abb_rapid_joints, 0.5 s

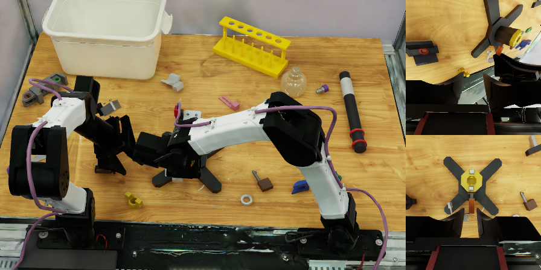R joints 77 116 84 -49 44 77, 177 64 68, 70 -5 -71, -6 -100 1, 29. L joints -2 66 38 -50 31 -15, 169 201 94, 17 -53 -83, 13 -83 55, 51. Camera -668 0 1199, 64 2 -77, 3 -100 0
T_ROB_R: MoveAbsJ [77.4,116.2,83.8,-49.0,44.0,76.8], vmax, fine, tool0;
T_ROB_R: g_MoveTo 28.8;
T_ROB_L: MoveAbsJ [-2.3,66.3,38.2,-49.5,31.3,-15.3], vmax, fine, tool0;
T_ROB_L: g_MoveTo 51.4;

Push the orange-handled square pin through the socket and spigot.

T_ROB_R: MoveAbsJ [77.9,115.0,83.4,-49.9,44.1,78.1], vmax, fine, tool0;
T_ROB_R: g_MoveTo 29.5;
T_ROB_L: g_MoveTo 51.3;
